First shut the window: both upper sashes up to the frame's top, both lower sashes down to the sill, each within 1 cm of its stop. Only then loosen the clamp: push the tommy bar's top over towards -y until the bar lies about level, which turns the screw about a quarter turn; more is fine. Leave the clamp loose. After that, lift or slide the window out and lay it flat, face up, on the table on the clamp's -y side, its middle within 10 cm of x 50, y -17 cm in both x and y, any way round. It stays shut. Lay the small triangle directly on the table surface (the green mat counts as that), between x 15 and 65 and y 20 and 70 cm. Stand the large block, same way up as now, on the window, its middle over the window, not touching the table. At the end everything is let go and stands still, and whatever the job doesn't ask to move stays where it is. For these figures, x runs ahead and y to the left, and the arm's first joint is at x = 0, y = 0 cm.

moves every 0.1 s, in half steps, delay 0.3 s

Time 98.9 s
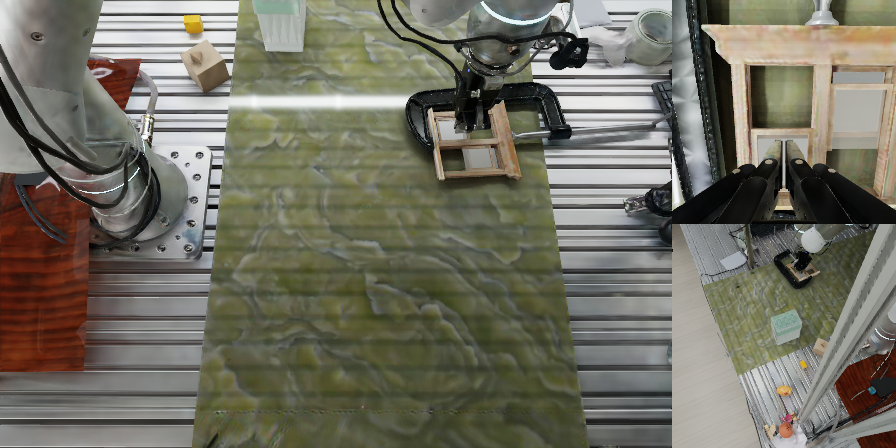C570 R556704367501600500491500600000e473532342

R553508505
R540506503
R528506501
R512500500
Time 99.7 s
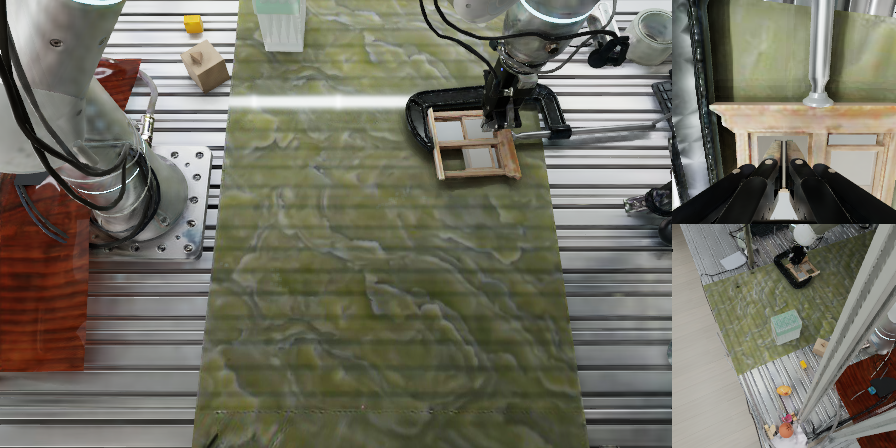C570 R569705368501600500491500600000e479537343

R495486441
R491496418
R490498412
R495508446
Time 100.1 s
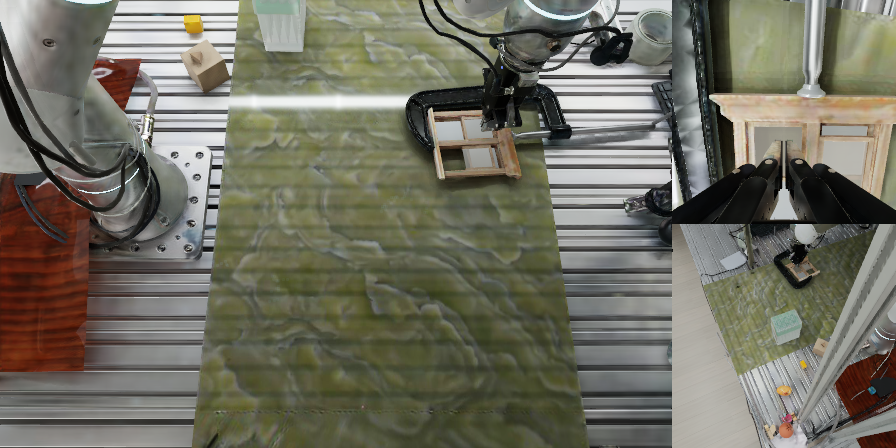C570 R567702365500600500489500599000e477535341

R500516475
R498518496
R497516499
R490508499
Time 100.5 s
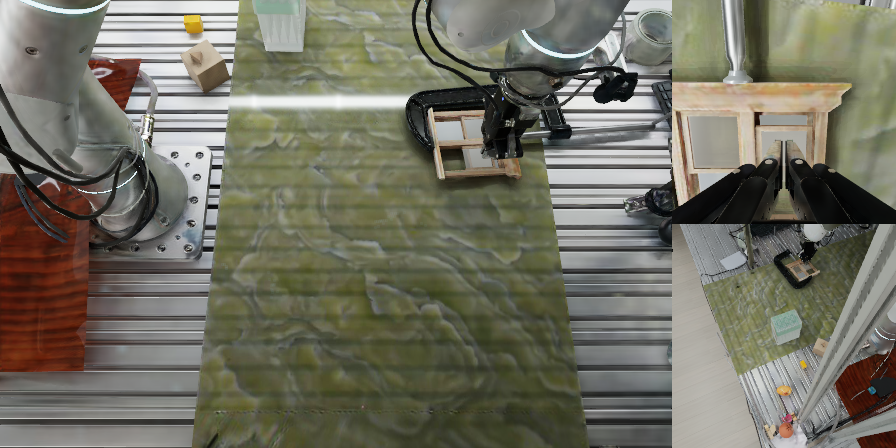C570 R567703353501600500491500600000e476534336

R480502497
R469502497
R466502496
R476498497
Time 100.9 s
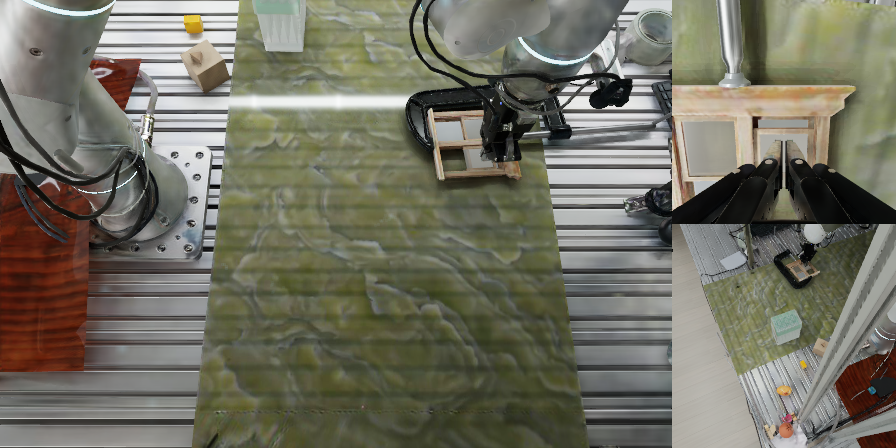C570 R566705353501600500491500600000e477535337

R485494497
R495488498
R500480500
R504484503
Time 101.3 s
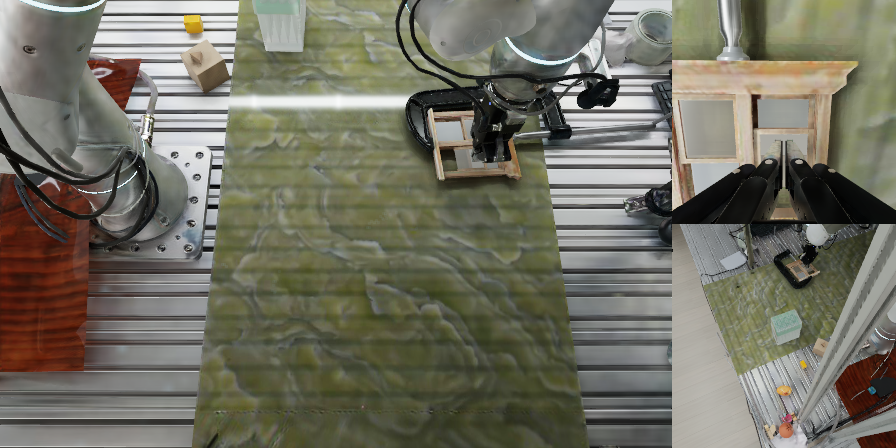C570 R562705352501600500491500600000e475533336

R508488502
R505494502
R503494501
R503494501
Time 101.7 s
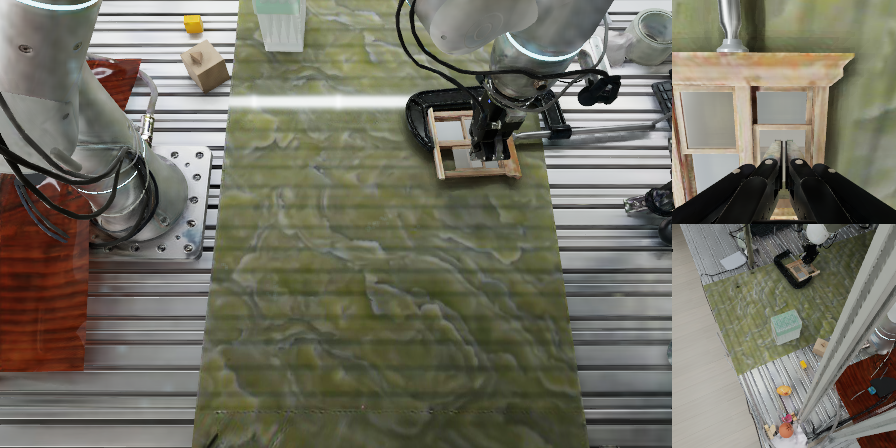C570 R561703352500600500491500600000e474532336

R503496501
R503498501
hold
hold
hold
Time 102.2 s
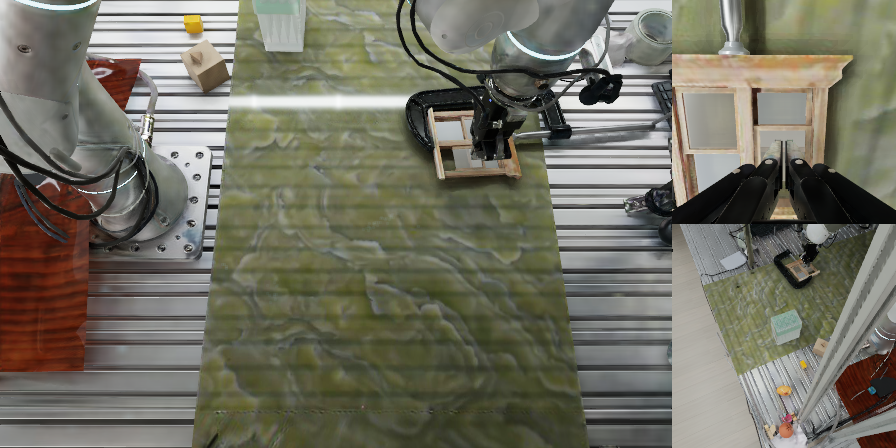C570 R562702352500600500491500600000e474532336

hold
R531500503
R565504505
R557518505
R531532503
R504532498
R495524496
R485510497
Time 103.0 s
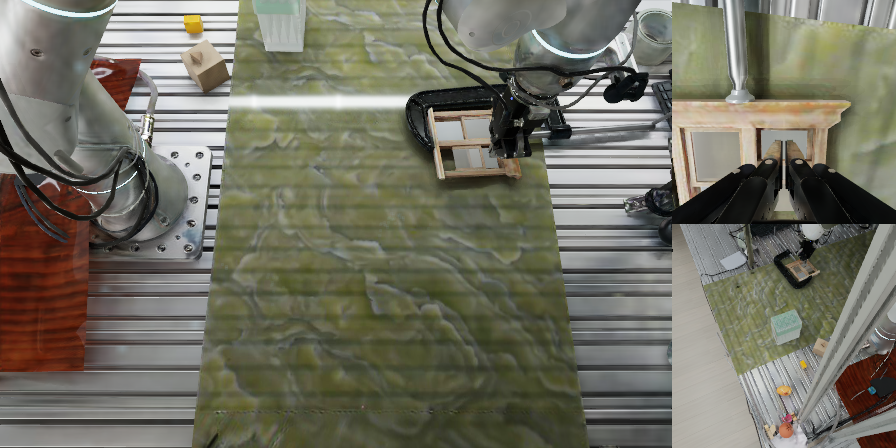C570 R570704353501600501491499600000e478535336

R470506496
R456504495
R450504493
R465500494
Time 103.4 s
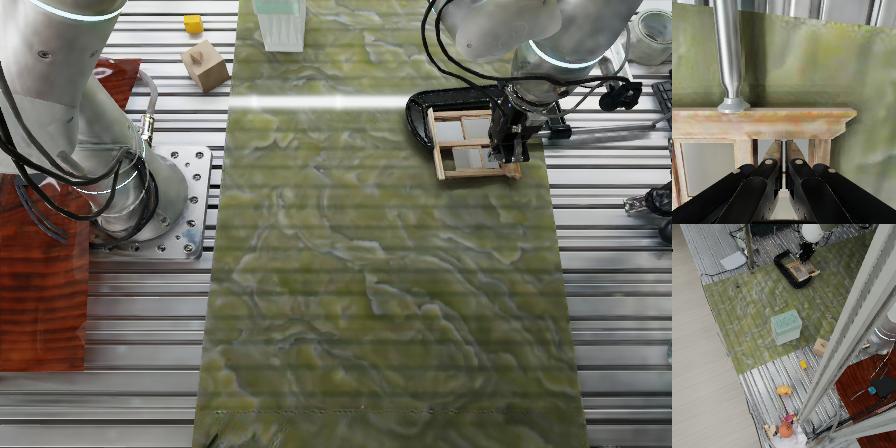C570 R570707353501600501491499600000e480537337

R479496495
R494482497
R500470500
R472472499
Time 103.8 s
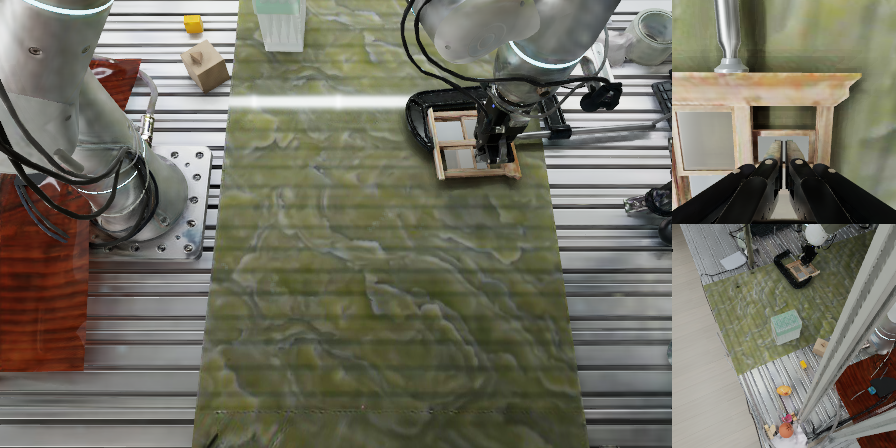C570 R564706353501600501491500600000e476534337

R441482496
R440506494
R463520495
R487520498
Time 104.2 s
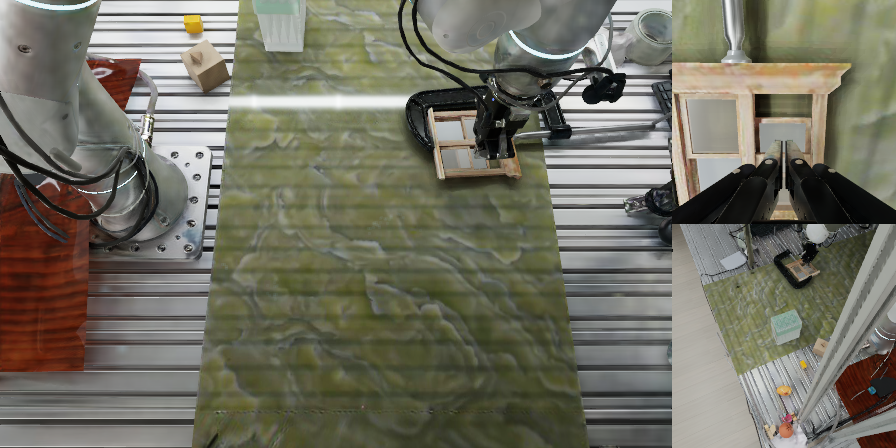C570 R562701352501600501491500600000e473531336

R495518498
R504514498
R511510499
R530506501
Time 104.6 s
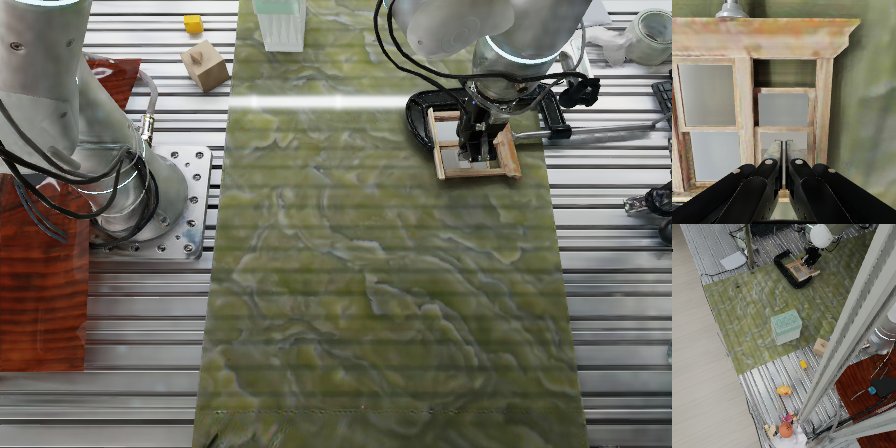C570 R556703352501600501491499600000e471530336

R545508503
R557508503
R557508505
R545508503
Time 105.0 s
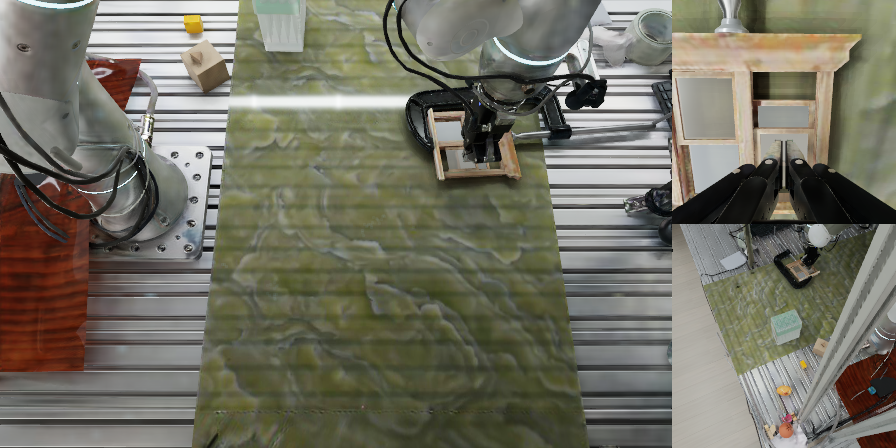C570 R560704352500600500491500600000e474532336

R530506501
R512502498
R504498498
R496490497
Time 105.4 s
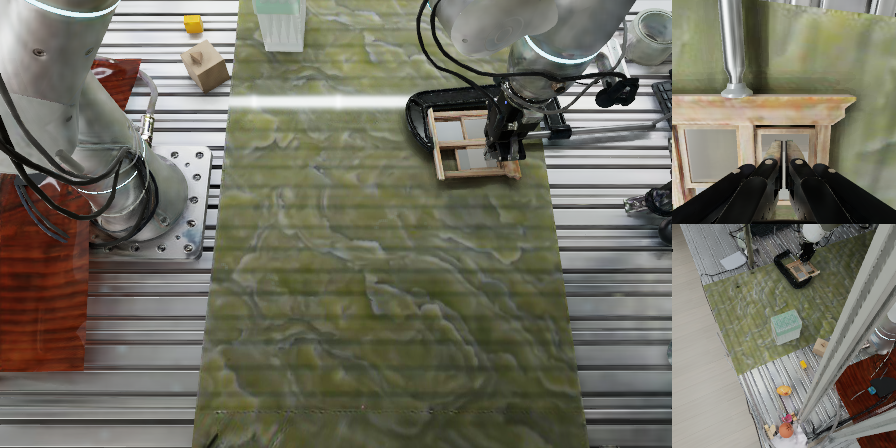C570 R569705353501600500491500600000e478536337

R494482497
R497484499
R497494499
R497502499
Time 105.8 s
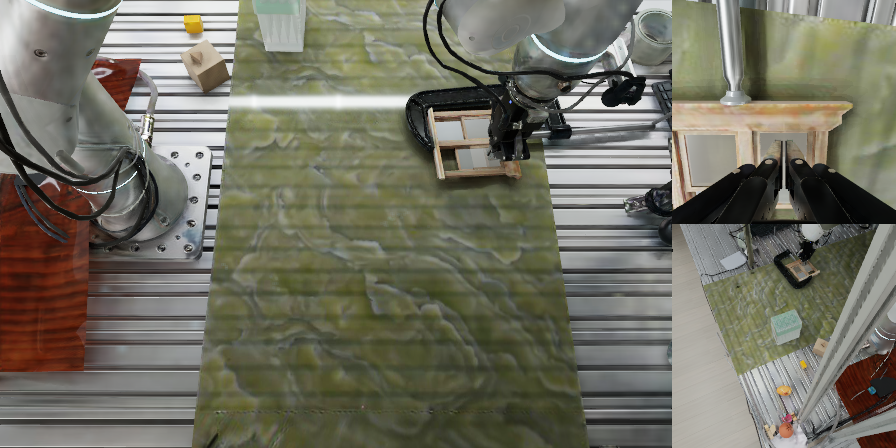C570 R570704353500600500491500600000e479536337

R495502498
R497502499
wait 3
R470500496
R442498493
R423496492
R418494493
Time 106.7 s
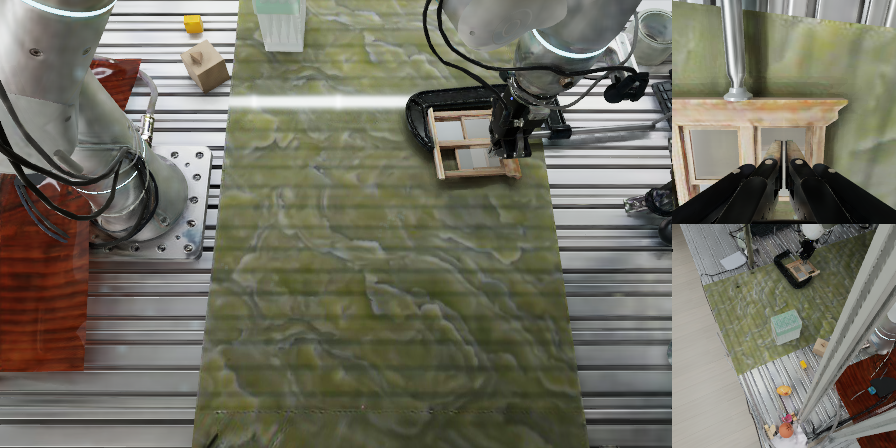C570 R569702353501600500491500600000e476534336

R448510497
R479526500
R496528500
R496522497
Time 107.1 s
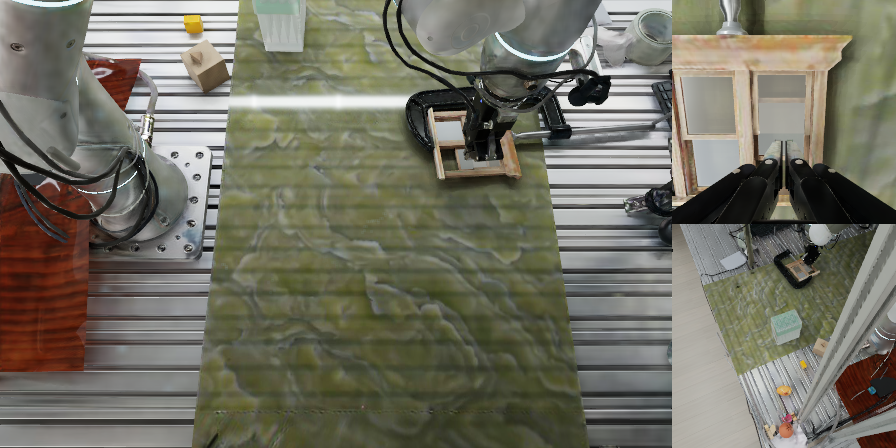C570 R557702352501600500491500600000e471530336

R485508497
R468506495
R453506494
R449504494
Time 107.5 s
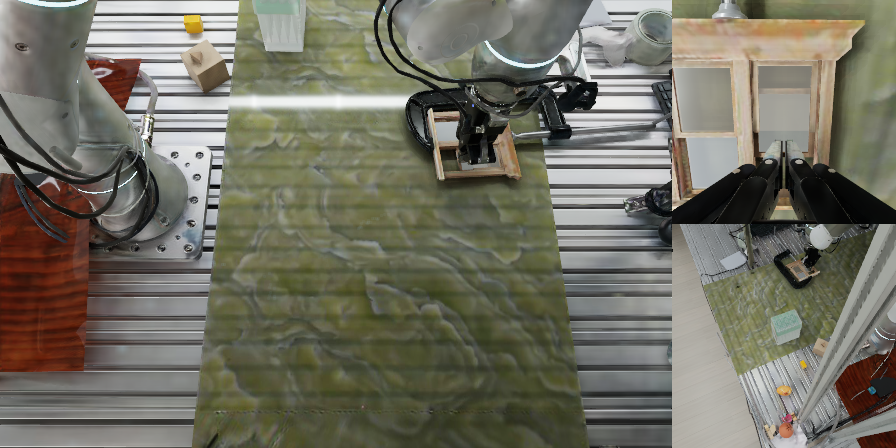C570 R556705352501600501491499600000e472530336

R462502493
R477498495
R489482497
R497466499
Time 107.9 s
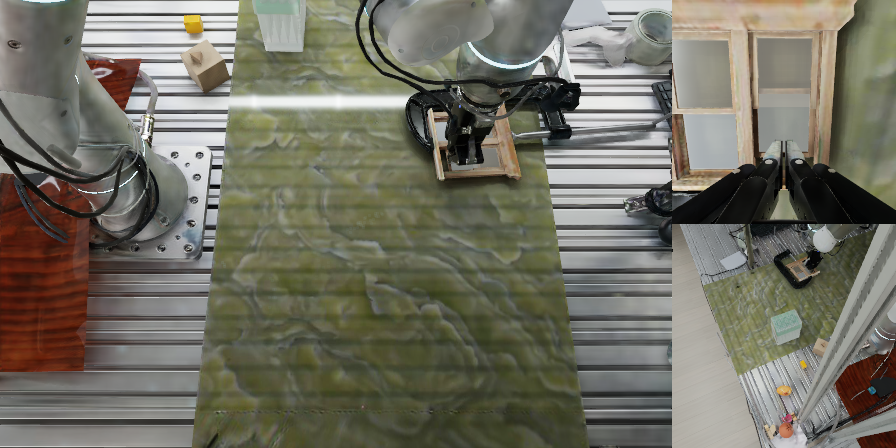C570 R551705351502600501491499600000e469528336

R505472502
R508486502
R504496503
hold
